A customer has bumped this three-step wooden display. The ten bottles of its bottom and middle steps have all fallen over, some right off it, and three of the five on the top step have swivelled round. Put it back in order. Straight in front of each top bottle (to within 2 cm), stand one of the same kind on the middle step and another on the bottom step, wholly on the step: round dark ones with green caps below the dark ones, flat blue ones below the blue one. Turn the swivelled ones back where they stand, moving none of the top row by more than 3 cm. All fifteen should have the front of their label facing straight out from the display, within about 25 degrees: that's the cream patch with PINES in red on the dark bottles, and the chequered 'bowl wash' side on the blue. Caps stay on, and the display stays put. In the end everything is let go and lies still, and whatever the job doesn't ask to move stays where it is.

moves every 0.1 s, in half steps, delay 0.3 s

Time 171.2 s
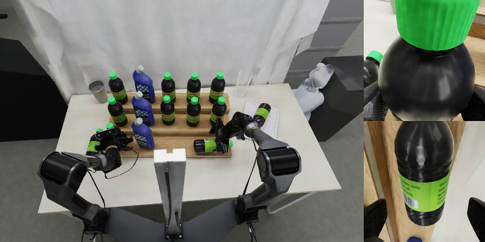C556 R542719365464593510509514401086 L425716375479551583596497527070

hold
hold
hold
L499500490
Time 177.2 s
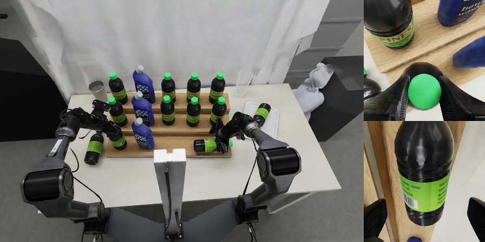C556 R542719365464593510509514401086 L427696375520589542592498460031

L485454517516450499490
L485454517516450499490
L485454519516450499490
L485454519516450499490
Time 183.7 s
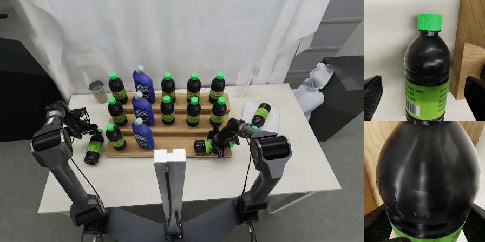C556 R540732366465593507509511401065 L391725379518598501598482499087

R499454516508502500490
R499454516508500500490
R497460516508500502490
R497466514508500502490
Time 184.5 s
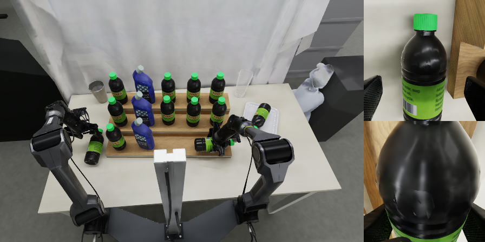C556 R540728366465593507509511401065 L392725379520598501598480499087

R497476514508502500490
R499486510
R500494506
hold
hold
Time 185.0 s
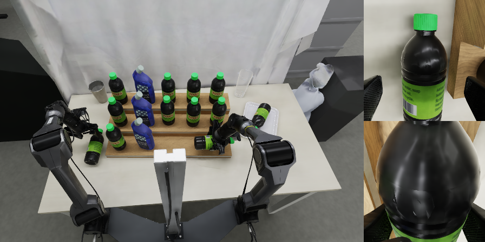C556 R540725368464593510509514401065 L392725379520598501598480499087

hold
hold
hold
hold
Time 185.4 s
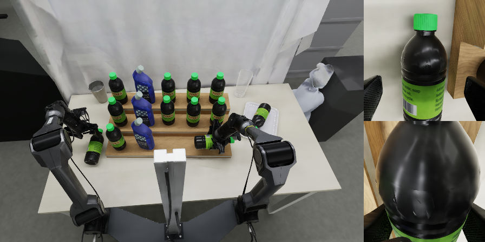C556 R540725368465593510509514401065 L392725379520598501598480499087

hold
R500498504506496498490
R502496506510494497490
R498494508519488491490
R496496506527482487490
R488498501533476484490
R484496501535472484490
R480494503537468484490
R478490505539468484490
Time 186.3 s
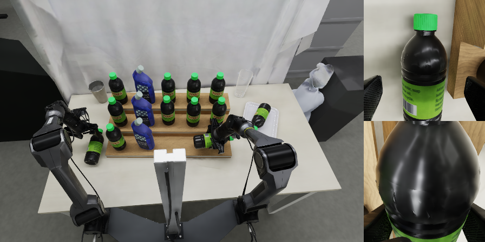C556 R538723369468593519518526405065 L392725379520598501598480499087

R474488507541466484490
R469486508541466486490
R467484510543466486490
R465482512543464488490
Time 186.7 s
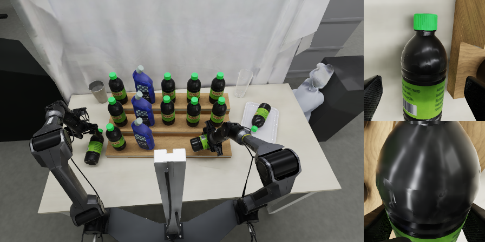C556 R534721368471591531536540416065 L392725379520598501598480499087

R463480514543464490490
R461478514544464492490
R459474514544464492490
R459472514546462493490
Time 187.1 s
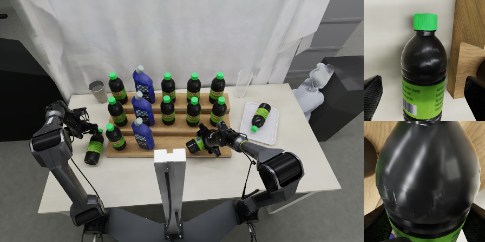C556 R529720368470586540552550431065 L392725379520598501598480499087

R457470514546462495490
R453470513546462495490
R451468513548462495490
R451466513548462495490
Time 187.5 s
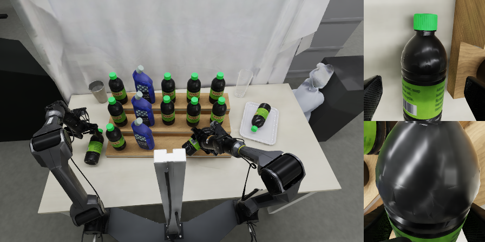C556 R523718368465579550566559454065 L392725379520598501598480499087

R449466513548464495490
R451468511548466497490
R449470511548466497490
R449470509546466497490
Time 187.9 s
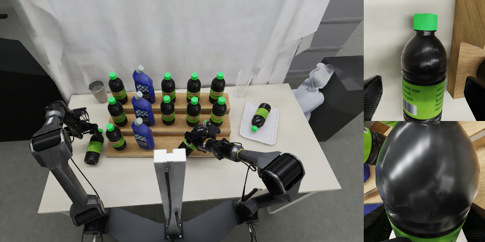C556 R515714368455569557577562486065 L392725379520598501598480499087

R447468509548462495490
R445466509548460495490
R445468509548460497490
R444468507548460497490
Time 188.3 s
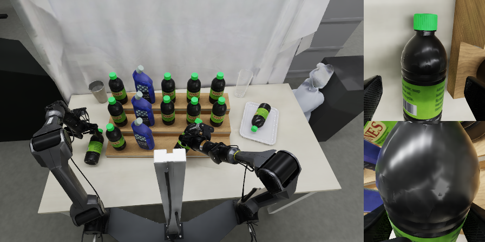C556 R509713368448560560579560509065 L392725379520598501598480499087

R446466507546458499490
R446466507546458499490
R445464509546456501490
R449464513546458503490
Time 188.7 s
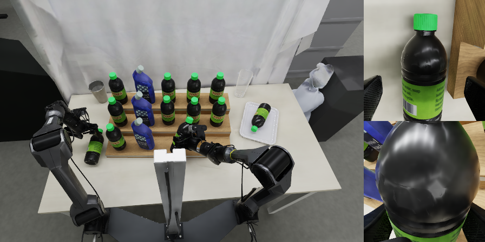C556 R501711367437551558577550540065 L392725379520598501598480499087

R453466513546458503490
R453468511544458504490
R457472510544456504490
R460476508542456504490
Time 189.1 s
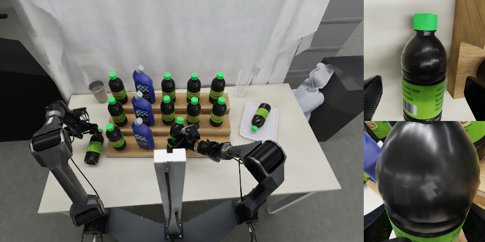C556 R494711368426545551567536565065 L392725379520598501598480499087

R462480508542456504490
R466482506540456504490
R470486506538456506490
R476488507536458506490
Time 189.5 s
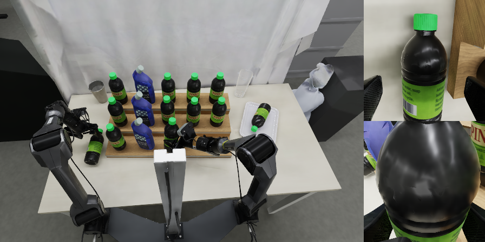C556 R488712369417539540550520584065 L392725379520598501598480499087

R481490509530464508490
R487490511526472509490
R492498508517482513490
R494502502509490513490
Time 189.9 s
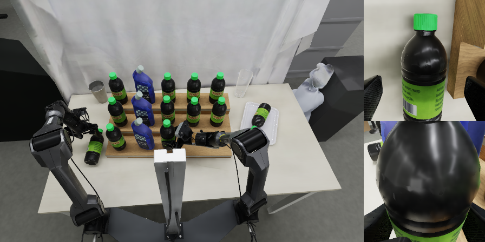C556 R485714371411537527531504595065 L392725379520598501598480499087

R494502498505494514490
R496498500503496512490
R498492502503498510490
R500490504501500510490
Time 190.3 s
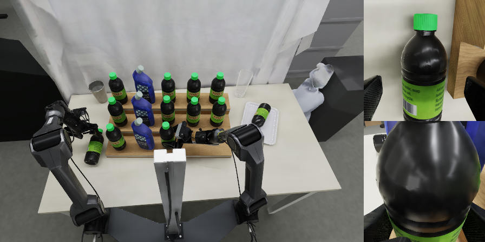C556 R485719371410537523524499597065 L392725379520598501598480499087

R500494506502502508490
R502500506500502506490
R502504506
R502502506
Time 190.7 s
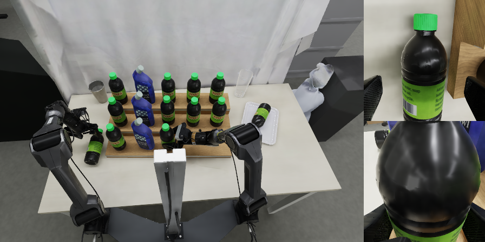C556 R484720371410537522523498597065 L392725379520598501598480499087

R504502506
R504502504
R504502504
R504502504
R504502504
R502502504
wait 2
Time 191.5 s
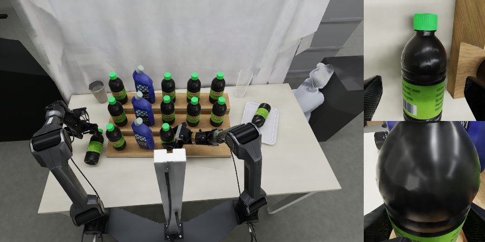C556 R484720371409535522523499597065 L392725379520598501598480499087

hold
hold
hold
R502502500500500498524
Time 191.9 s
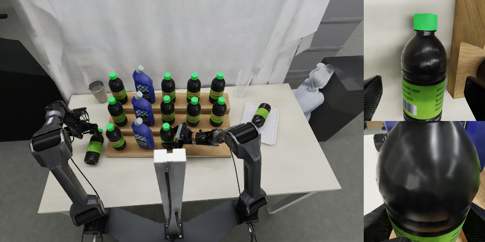C556 R485720372409534523524499597065 L392725379520598501598480499087

R502502500500500498524
R502502500500500498518
R502508494
R500508494
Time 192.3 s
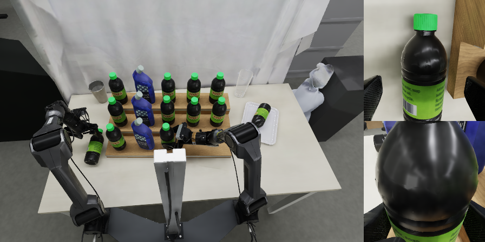C556 R485719372408533523524499597085 L392725379520598501598480499087

R500508494
R500506494
R511504491
R519500487
R533494482
R545488478498496498500
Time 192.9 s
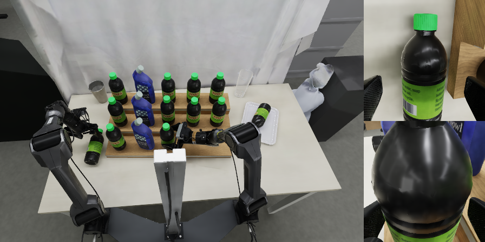C556 R485719373409533524524498597087 L392725379520598501598480499087

R559486483492506496500
R565484490486516491500
R553478487481530487494
R541474484477536481494
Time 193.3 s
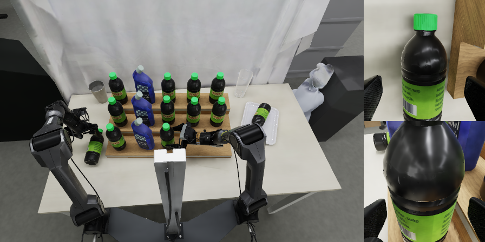C556 R492717370410535524525498597087 L392725379520598501598480499087

R525468481475542481492
R513464483473544481495
R503464486475548483493
R499464490477550485495
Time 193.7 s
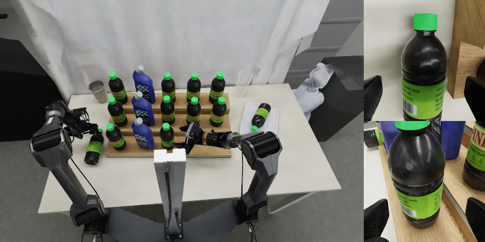C556 R499711369419546536542503591080 L392725379520598501598480499087

R492460496481550487493
R490456499485550489495
R486458501487550489493
R486460499490550491495
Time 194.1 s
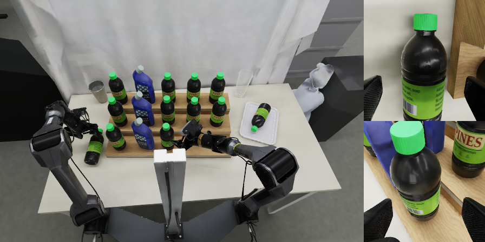C556 R499705367433557548561506579073 L392725379520598501598480499087

R484460499492552492494
R484460499496550492500
R482466497497548490500
R480474493494550492500
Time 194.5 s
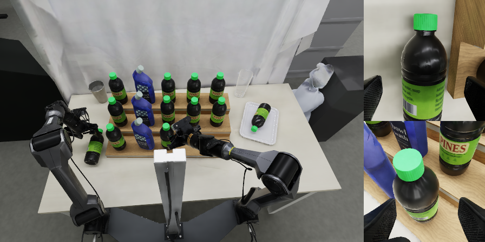C556 R496698367451564560581507559065 L392725379520598501598480499087

R480478491494550492500
R480478491496550492500
R484480491496550492500
R486484491496550492500
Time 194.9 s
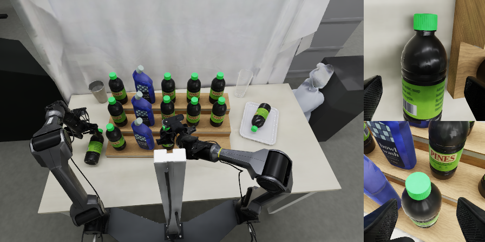C556 R491690366473566570594503534062 L392725379520598501598480499087

R494492494498536494500
R500500494498520496500
R502506496500508498500
R500506498
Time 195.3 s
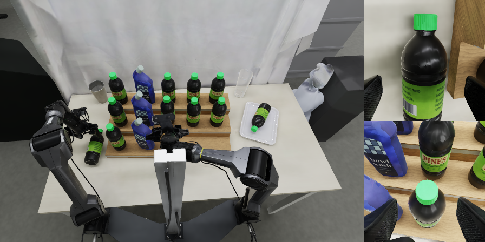C556 R487686365493567574600500509062 L392725379520598501598480499087

R500506498
R500506498
R500504498
hold
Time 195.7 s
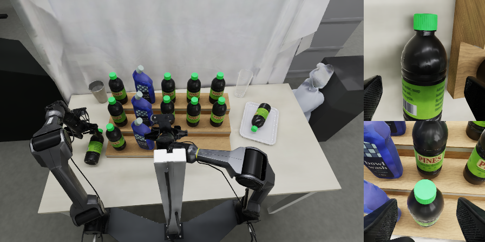C556 R488686365495567574600500506062 L392725379520598501598480499087

hold
hold
hold
R496502508
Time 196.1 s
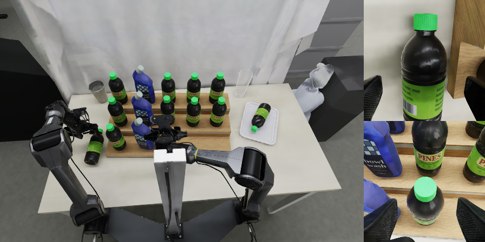C556 R488687365496568573600499506062 L392725379520598501598480499087

R493506512
R491516524
R490522534502498502500
R492528542
R496530544
R500530538500500502500
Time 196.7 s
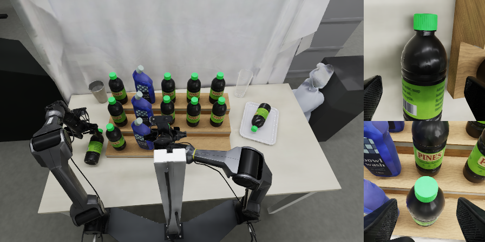C556 R487690366498568574600497506062 L392725379520598501598480499087

R504528532
R503518522
R501510512
R502504508
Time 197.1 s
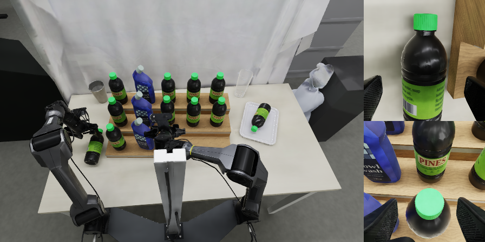C556 R486694372496567574600499506062 L392725379520598501598480499087

R502502506
R502502506500500500460
R502502504500500500460
R502502504500500500460
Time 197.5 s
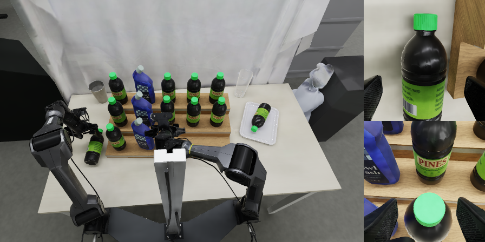C556 R486695373496567574600499506062 L392725379520598501598480499087

R500502502500500500476
R502502502500500500476
R502502502500500500476
R496492502500492500490
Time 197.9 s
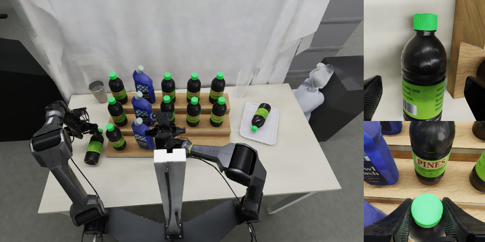C556 R487695374497567574600499505030 L392725379520598501598480499087

R492484504502484500490
R488468505506472502490
R484452503508464506490
R480448499510454507490
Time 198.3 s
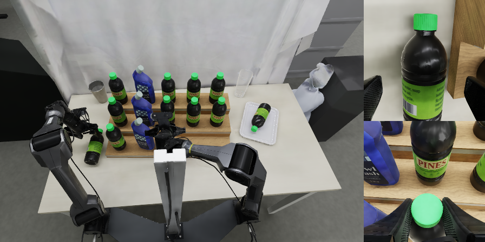C556 R486695374496567574600499507030 L392725379520598501598480499087

R478446497510450509490
R478446493509446511490
R476444493509446511490
R476442493509446513490
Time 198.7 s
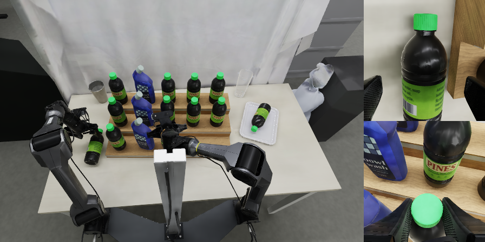C556 R486695374483568572597497526030 L392725379520598501598480499087

R474440491511444515490
R476438495513450515490
R478436499515456517490
R480434503515462517490
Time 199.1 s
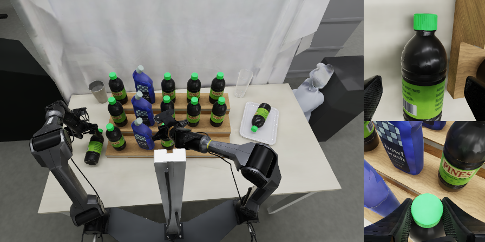C556 R485695373464569563585497552030 L392725379520598501598480499087

R482434505515466517490
R484436505513470515490
R486438505513472513490
R484442501513468513490
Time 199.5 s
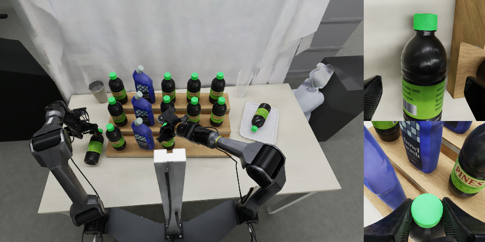C556 R485695373449569551569498572030 L392725379520598501598480499087

R482444497511462511490
R482446495509456511490
R480448495507454512490
R480448497509452513490
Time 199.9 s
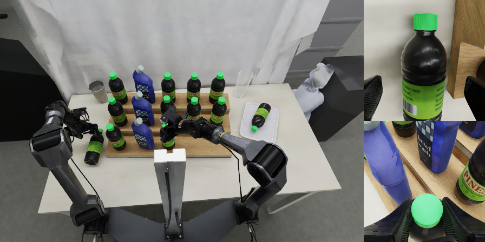C556 R485695372440569541555498584030 L392725379520598501598480499087

R480448497509452513490
R480448495507450512490
R480448493505450512490
R480448495505454512490
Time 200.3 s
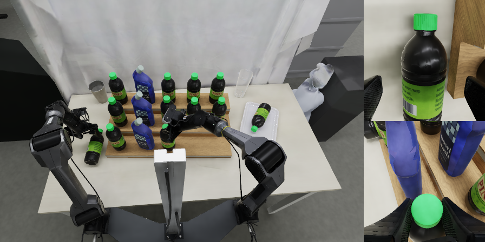C556 R485695370431569522530499595030 L392725379520598501598480499087

R480448495505458514490
R482448497505468514490
R482448501505474514490
R482456501505484512490
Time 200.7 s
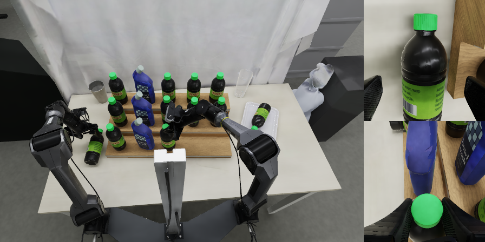C556 R485695370428569506508500600030 L392725379520598501598480499087

R484462499505492512490
R486470497503496510490
R486478497504496508490
R488482497502498508490
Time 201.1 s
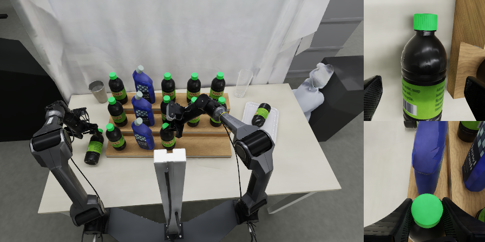C556 R485695371428569497495500600030 L392725379520598501598480499087

R488486497502498508490
R488492497500498506490
R490498495
R490502493498498504490
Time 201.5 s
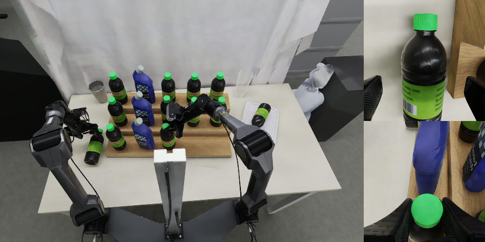C556 R485695371428569496494499600030 L392725379520598501598480499087

R490502493
R490502493
R490502493
R490502493498498504532
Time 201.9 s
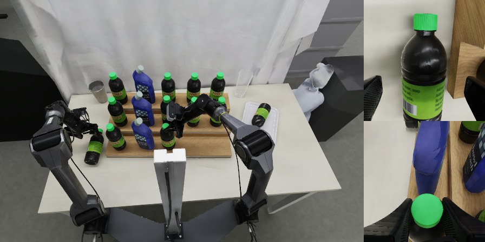C556 R485695371427569496494499600030 L392725379520598501598480499087

R490502493498498504532
R490502493498498504525
R492494496498498504507
R494490498
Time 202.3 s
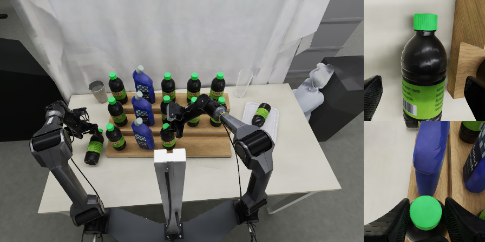C556 R485696370428569495493500600055 L392725379520598501598480499087

R496492500
R498492502
R498494502
R498494500
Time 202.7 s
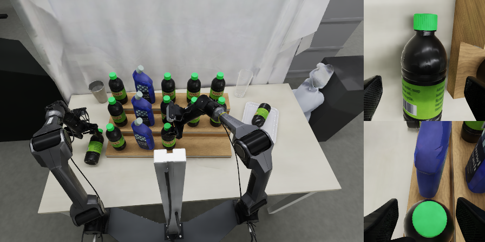C556 R485696370427568495493500600061 L392725379520598501598480499087

hold
hold
hold
hold
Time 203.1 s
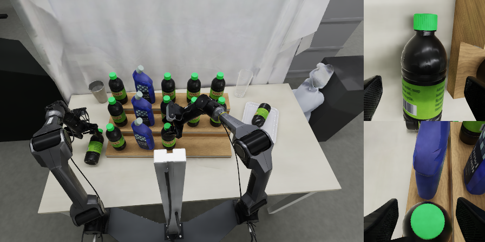C556 R484695371427568495493500600061 L392725379520598501598480499087

hold
hold
hold
R506496496 L502510502
R510492493 L504518502
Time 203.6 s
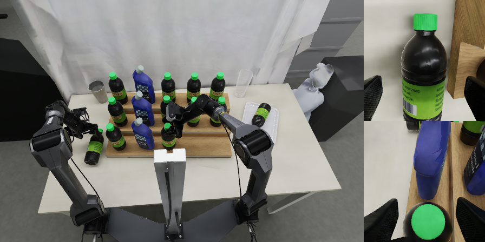C556 R484695370426568495493500600061 L392725379520598501598480499087

R520484495 L508538502
R528476496 L514554503498500500500
R532476500 L518566501
R532478504 L522568501
R522486503 L520558499498502500500
R514490503 L518548499
